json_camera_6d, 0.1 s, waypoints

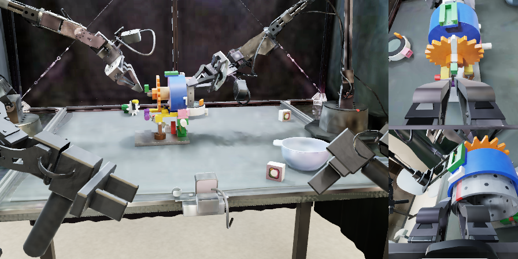R -6 -131 1077, -77 47 -44, -18 49 85, 3. L -160 -120 1087, 67 62 42, 14 44 -89, 0. Camera 369, 0 -95 -30
{"right": {"position": [-0.006, -0.131, 1.077], "rotation": [-0.618, -0.732, 0.288, -0.182, 0.489, 0.853], "gripper": 0.003}, "left": {"position": [-0.160, -0.120, 1.087], "rotation": [0.733, -0.647, -0.209, 0.139, 0.444, -0.885], "gripper": 0.000}}

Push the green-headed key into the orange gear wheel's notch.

{"right": {"position": [-0.006, -0.131, 1.076], "rotation": [-0.618, -0.730, 0.291, -0.178, 0.491, 0.853], "gripper": 0.000}, "left": {"position": [-0.151, -0.123, 1.087], "rotation": [0.737, -0.645, -0.201, 0.144, 0.441, -0.886], "gripper": 0.000}}
